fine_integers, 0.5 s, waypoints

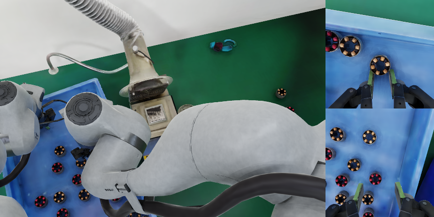R 553 133 102, 20 8 -98, 38 -93 0, 61. L 720 321 17, 24 7 -97, 34 -94 2, 31. Camera 184 39 893, 49 -14 -86, -28 -96 0
55332,13290,10250,-30274,-5942,-3290,6135,72048,32138,1656,-30426,-5447,-3931,3146

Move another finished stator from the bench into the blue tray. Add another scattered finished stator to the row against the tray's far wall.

49210,-4100,18011,-30773,-3941,-2755,6052,74157,34408,2724,-30061,-5542,-4415,1866
